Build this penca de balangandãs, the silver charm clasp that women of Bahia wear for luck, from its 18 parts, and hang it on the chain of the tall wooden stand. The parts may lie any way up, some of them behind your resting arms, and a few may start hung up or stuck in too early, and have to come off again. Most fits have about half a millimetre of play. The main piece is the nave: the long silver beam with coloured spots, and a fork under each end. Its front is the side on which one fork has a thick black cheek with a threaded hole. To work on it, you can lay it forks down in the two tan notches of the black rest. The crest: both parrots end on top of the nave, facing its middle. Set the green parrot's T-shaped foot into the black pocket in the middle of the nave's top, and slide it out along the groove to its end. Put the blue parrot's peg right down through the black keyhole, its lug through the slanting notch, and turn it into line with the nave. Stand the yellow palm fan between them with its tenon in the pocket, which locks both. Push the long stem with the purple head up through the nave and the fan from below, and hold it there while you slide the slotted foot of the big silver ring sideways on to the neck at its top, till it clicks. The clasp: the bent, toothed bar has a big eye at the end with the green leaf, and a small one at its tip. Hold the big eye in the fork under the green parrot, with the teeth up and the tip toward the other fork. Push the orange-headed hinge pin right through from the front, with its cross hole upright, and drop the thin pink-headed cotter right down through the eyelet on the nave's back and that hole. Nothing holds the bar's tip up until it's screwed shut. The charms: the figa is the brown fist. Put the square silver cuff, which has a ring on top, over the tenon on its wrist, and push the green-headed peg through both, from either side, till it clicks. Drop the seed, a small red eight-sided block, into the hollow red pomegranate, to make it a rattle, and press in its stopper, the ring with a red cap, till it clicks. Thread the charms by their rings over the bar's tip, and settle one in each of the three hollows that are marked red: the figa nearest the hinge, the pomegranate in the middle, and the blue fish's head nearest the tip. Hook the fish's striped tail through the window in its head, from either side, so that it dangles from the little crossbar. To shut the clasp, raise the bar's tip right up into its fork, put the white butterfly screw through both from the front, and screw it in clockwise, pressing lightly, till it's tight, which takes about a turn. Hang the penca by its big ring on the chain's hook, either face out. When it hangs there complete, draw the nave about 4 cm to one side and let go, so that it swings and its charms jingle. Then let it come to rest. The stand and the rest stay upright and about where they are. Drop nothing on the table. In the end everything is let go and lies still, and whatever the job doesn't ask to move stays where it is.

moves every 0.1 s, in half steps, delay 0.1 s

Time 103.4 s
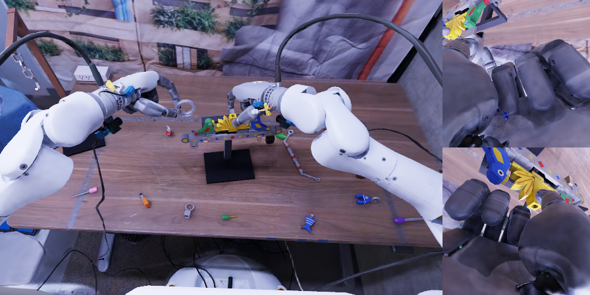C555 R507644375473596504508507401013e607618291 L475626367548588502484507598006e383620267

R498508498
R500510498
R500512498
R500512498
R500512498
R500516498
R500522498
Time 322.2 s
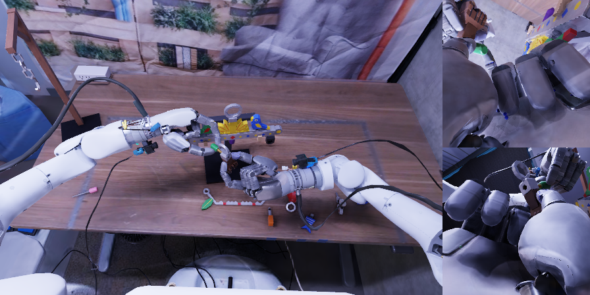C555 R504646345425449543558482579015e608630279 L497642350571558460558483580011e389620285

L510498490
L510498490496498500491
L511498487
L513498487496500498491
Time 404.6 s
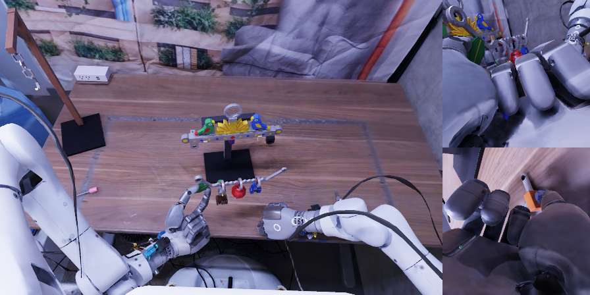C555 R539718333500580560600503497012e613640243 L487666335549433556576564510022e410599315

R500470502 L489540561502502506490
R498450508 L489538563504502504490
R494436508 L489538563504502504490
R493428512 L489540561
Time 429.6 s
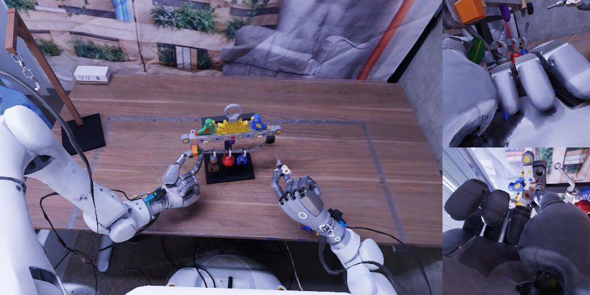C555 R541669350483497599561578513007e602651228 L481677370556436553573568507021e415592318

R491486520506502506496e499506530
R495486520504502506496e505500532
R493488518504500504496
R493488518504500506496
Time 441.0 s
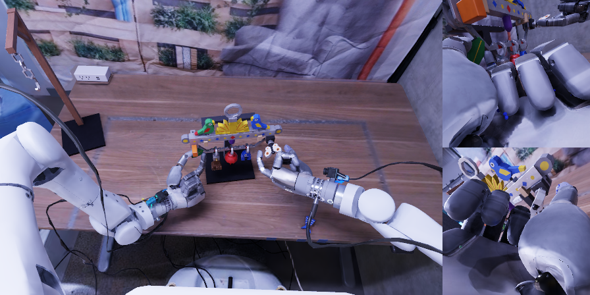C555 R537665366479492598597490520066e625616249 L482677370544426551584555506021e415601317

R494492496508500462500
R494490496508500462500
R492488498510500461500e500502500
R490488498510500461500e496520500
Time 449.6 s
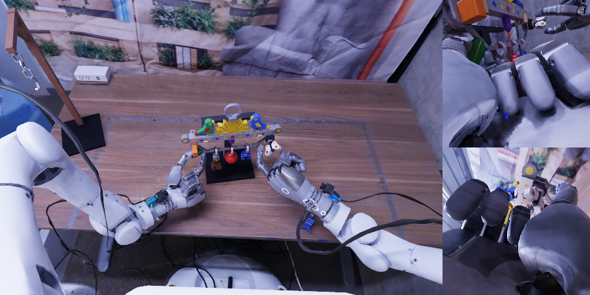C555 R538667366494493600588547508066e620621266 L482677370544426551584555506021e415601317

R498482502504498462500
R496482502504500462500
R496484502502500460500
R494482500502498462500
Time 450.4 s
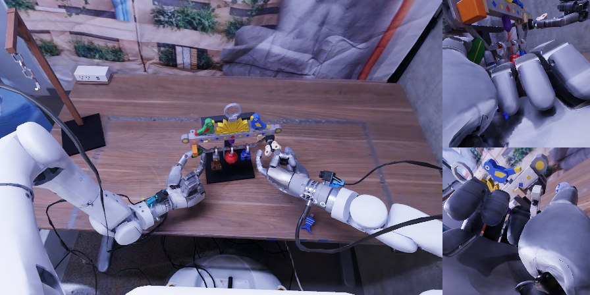C555 R538666365490497599599491509066e627602259 L482677370544426551584555506021e415601317

R490484500504496460500
R488486499502496460500
R490488498502498462500
R486488497502496462500
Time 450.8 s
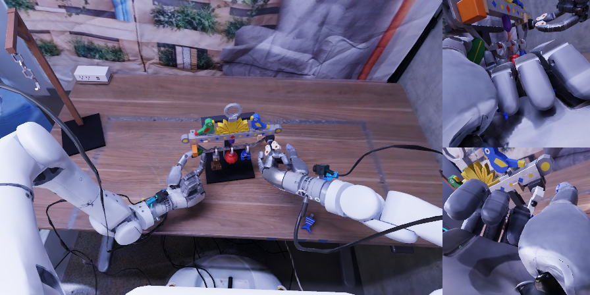C555 R538665366489499599592463510066e627598260 L482677370544426551584555506021e415601317

R486490497502496462500
R484486499502496462500
R486488499502496460500
R484488499502496462500
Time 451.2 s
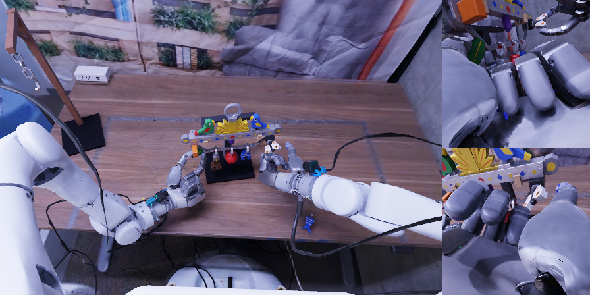C555 R537665365489502599578438510066e626597267 L482677370544426551584555506021e415601317

R484490499502496462500
R486494497501496478489
R488496495502496494489
R500502496500500500487
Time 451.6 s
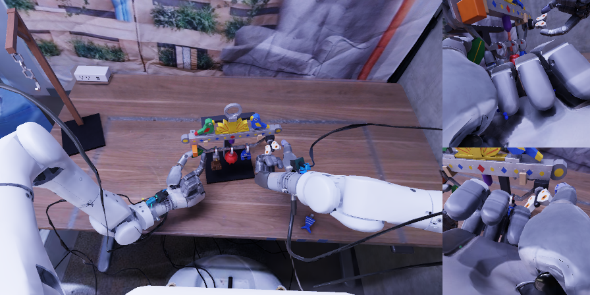C555 R535664365487503599564424510060e622598278 L482677370544426551584555506021e415601317

R502506496498500500493
R500506496498500500460
R500504496500500500460
R500504498497500514460
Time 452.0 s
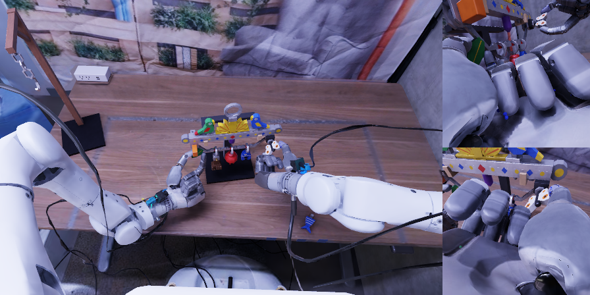C555 R536664365487502599564424510047e622598276 L482677370544426551584555506021e415601317

R500502500493500530460
R504502500494500538460
R504504498494502538490
R504504498494502538490
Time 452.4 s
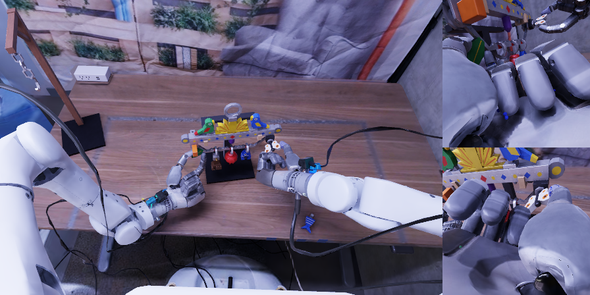C555 R536664366487503599578439512047e625597268 L482677370544426551584555506021e415601317

R502504498494500538490
R502504498494500538490
R502504498494500538490
R502504498494500538490
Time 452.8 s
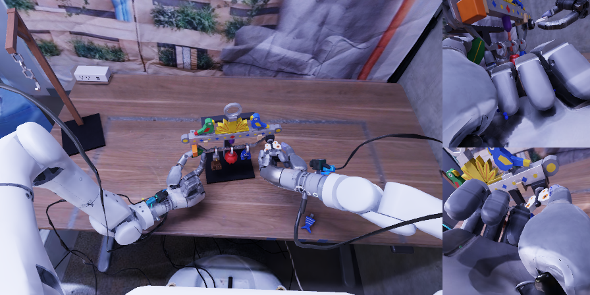C555 R536664366487503599590459513047e627596261 L482677370544426551584555506021e415601317

R502504498494500538490
R502504496494500538490
R500504498494500538490
R500506498494500538490
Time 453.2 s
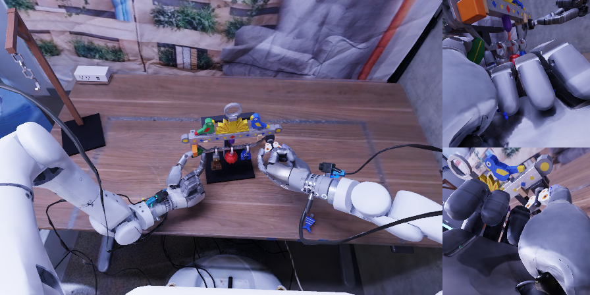C555 R537664366487503599599489513047e627598259 L482677370544426551584555506021e415601317

R500506498494500538490
R500506496494500538490
R498506496494500538490
R498506496494500538490
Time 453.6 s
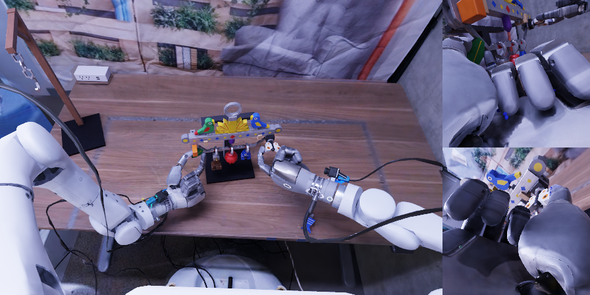C555 R538664366487503599598517512047e626603262 L482677370544426551584555506021e415601317

R498506496494500538490
R496504496498500506490
R496502496503498476490
R496500496503498478490
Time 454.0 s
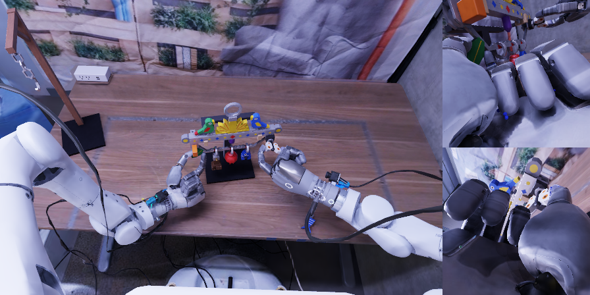C555 R538665366488503599595529511047e625607264 L482677370544426551584555506021e415601317

R496500496500498492490
R496502496
R496502496
R496502496
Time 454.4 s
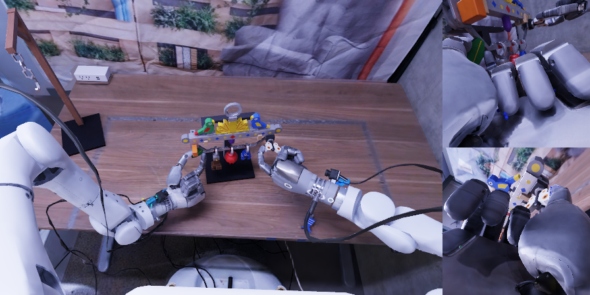C555 R538665366487503599597523511047e626605263 L482677370544426551584555506021e415601317

R496502496
R496502496
R496502496
R496502496
R498502496
R498502496
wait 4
R498500498500500500514
R498500498500500500505
R498500498500500500505
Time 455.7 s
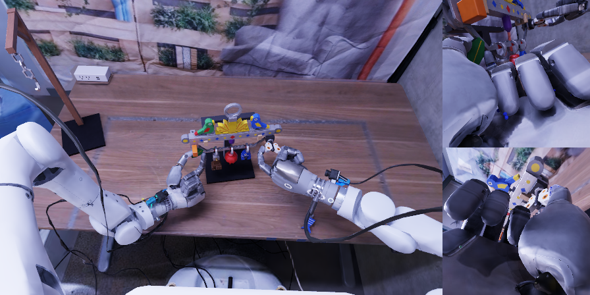C555 R538665366487504599597523512048e626605263 L482677370544426551584555506021e415601317

hold
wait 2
R500498502500500500508
R502498502500500500508
R504494506502500502511
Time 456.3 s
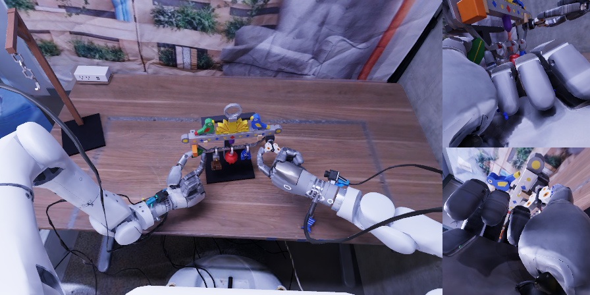C555 R537665365486504599597523512053e626605263 L482677370544426551584555506021e415601317

R508494510502502502509
R512496495500502500505
R513496481
R516496457
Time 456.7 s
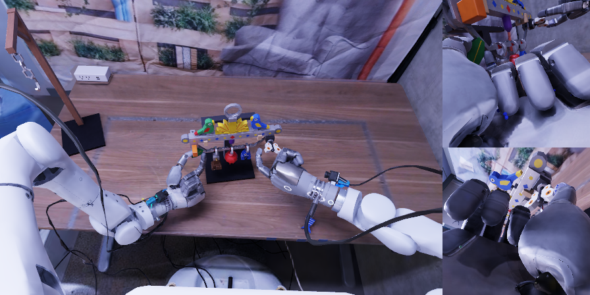C555 R537664363486504599596523513062e626604262 L482677370544426551584555506021e415601317

R517498439
R514498457
R509500488 L500500500500500500514
R508492508
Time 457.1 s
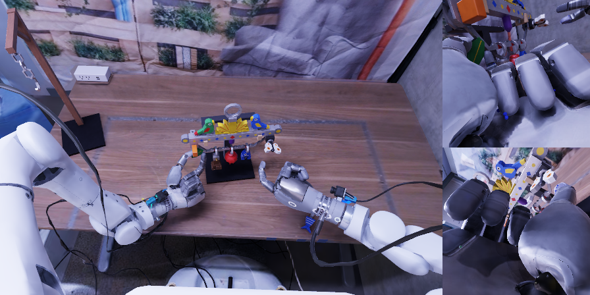C555 R538665354486504599596523513062e627602255 L482677370544426551584555506021e415601317

R508494510
R508494508 L500500500500500500493
R508496508 L500500500500500500491
R508498508
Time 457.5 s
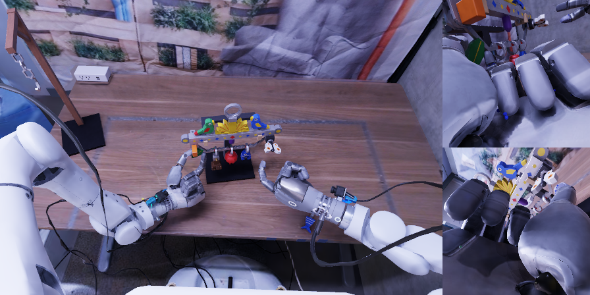C555 R538664354486504599596524513062e627602256 L482677370544426551584555506026e415601317

R506500506
R502498504
hold
L500500498500500500511
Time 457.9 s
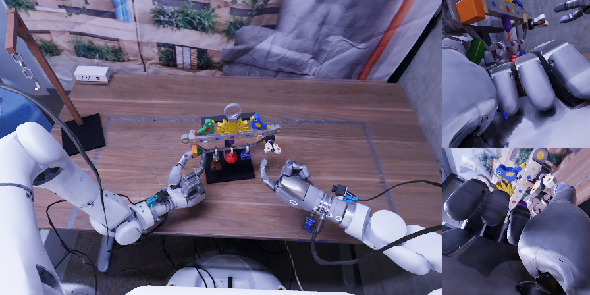C555 R539664355486504599596523512062e627601256 L483677370544426551584555506023e415601317

L500500494500500500511
L500498492500500500516e490502494
L500500492500500500512e490502494
L491512488500498500507
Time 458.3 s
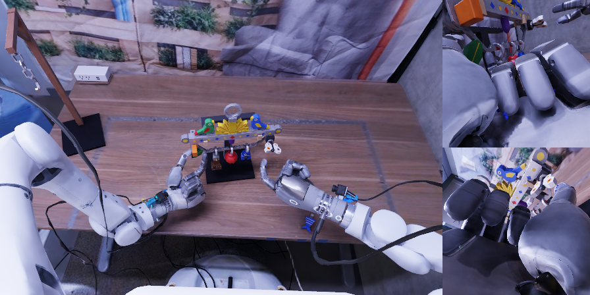C555 R539664355487504599596523512062e627601256 L483677369545426551584555506038e414602317

L485526481
L474544467498496498500
L466554457496492498500
L478542467494494498500
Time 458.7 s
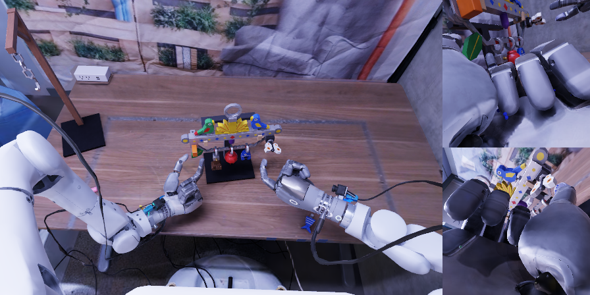C555 R539664355487504599596523512062e627601256 L479681365542425551584554508041e413606315

L485524473490484494500
L487510475485472489500
L490512460481468485500
L490512458479468483500e466536463
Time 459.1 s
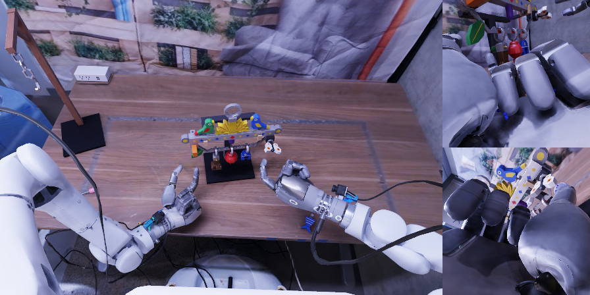C555 R539664355487504599596523512062e627601256 L475686360531428562585551517041e411611312

L490510460479468483500e462536458
L484510465477466483500
L486508467477468483500
Re498492510 L488506466475470483500
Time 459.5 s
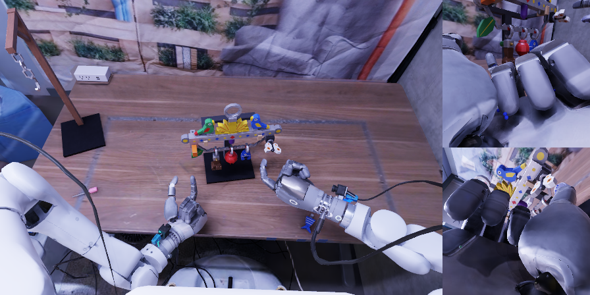C555 R539664355487504599596523512062e627601256 L472688353508436576585545529041e405617305

Re499492512 L489504468475470483500e464530452
L489502470475470483500e461534444
L479504473475468483500
L481504477475470483500
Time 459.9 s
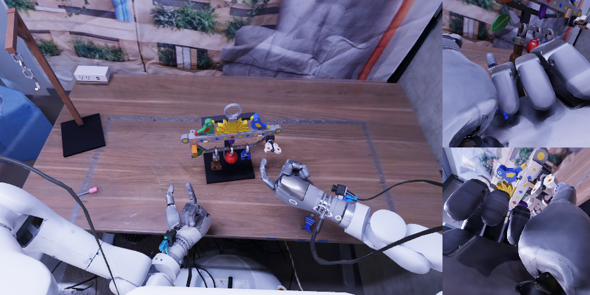C555 R539664355487504599596524512062e627601257 L469689347484450585582542539041e401622298

L483500481475474483500e478516465
L483498485475474483500e474514461
L485498489483482489500
L490496492488486491500
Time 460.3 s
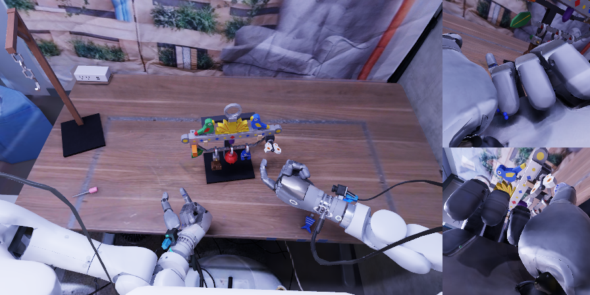C555 R539664355487504599596523512062e627600257 L465690344464468588578541547041e397625292

L488500493484484491500e487510477
L488496495485482489500e487512473
Re499492512 L486496495485482489500
Re499490514 L486498495485484489500
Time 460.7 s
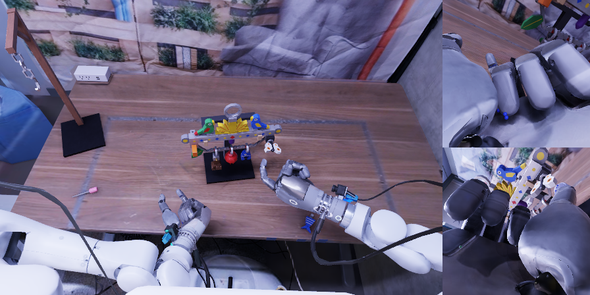C555 R539664355487504599596524512062e627600257 L463690342453480586575542551041e395626289

L488494499487486489500
L490496500490488492500e491504484
L496494504496494496500e495508486
hold
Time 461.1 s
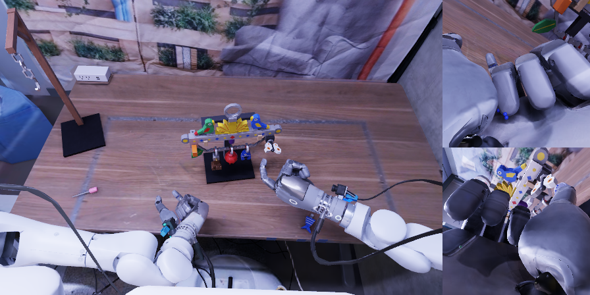C555 R539664355486504599596523512062e627599259 L460689342444490582573542554042e394626288

hold
hold
hold
L490500498490490492500
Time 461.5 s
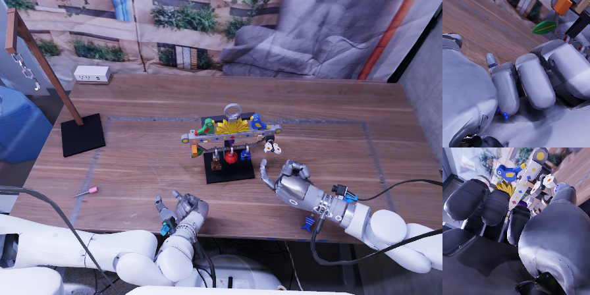C555 R539664355487504599596523512062e627599259 L460689342444491582573541555042e394626287

L480498497479478485500
L474486507479472483500
L473482513481472483500
L471482517483472483496
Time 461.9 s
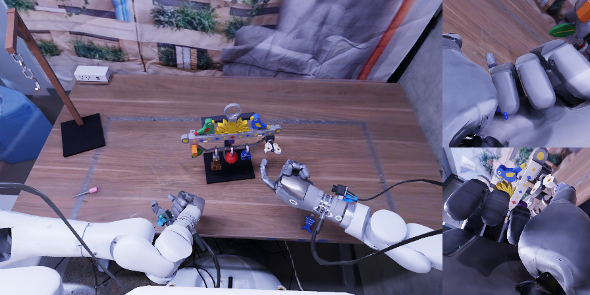C555 R539664355487504599596523512062e627599259 L457691339434507575569544557042e392623288

L469482519483472481500
Re499490514 L467484520483472481500
Re497488516 L463482522483470483500
L461484524485470483500
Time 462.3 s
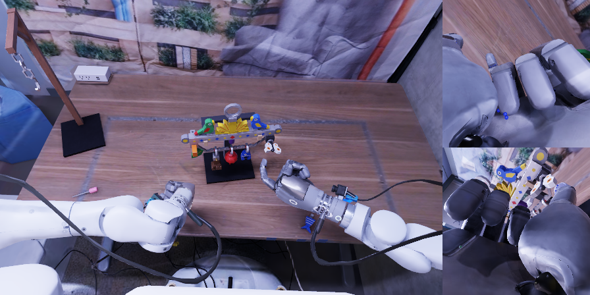C555 R539664355487504599596524512062e627599260 L451690340422530556563545563040e388614288

L459484528487468481500
L455486526487468481500
L453484528489466480500
Re497488520 L453484528491466480500
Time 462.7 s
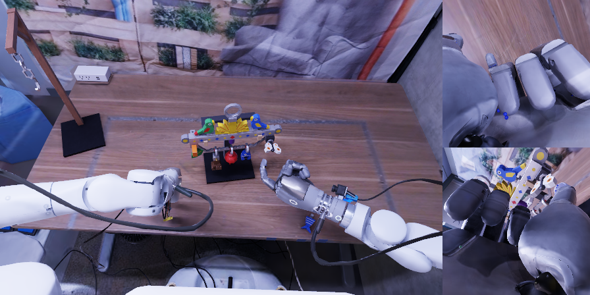C555 R539664355487504599596523512062e627598261 L444689342418547534555545570040e384606286

Re495486522 L453486528491466480500
L451488528493466480500
L449490530495466480500
L447492528497464480500
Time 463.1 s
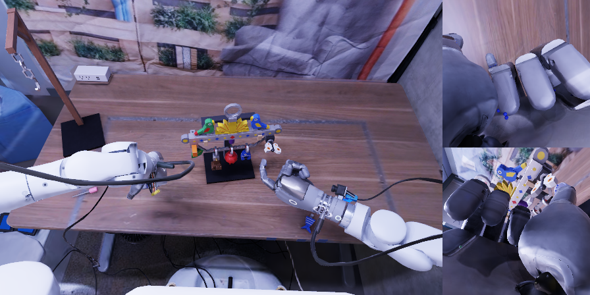C555 R539664355486504599596523512062e626596263 L437688345422561511545544578040e381600281

Re495484524 L445492527499464478500
Re493482528 L445494525501464478500
L441496525503464480500
L443500525505466480500
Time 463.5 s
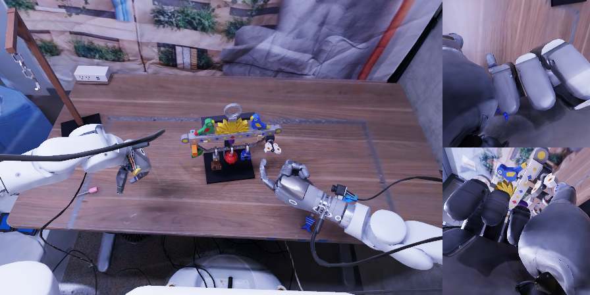C555 R539664355486504599596524513062e626595266 L428687349432573492532539586040e378596274

L445506521509466476500e495550426
L440514511511464469500e494548412
Re495488520 L428518509512456463500e494540402
Re495488520 L416520510516450459500e493534394
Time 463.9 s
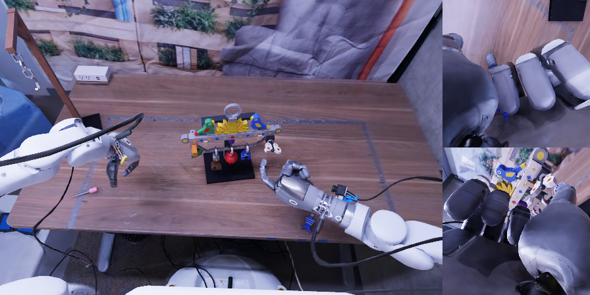C555 R539664355487504599596524512062e626594266 L423687354441579486523534591040e377599269

L404522512518444455500e497558380
L394526513522442453500e502584370
L382532509524438451500e508602362
L372540502524440451500e516604363
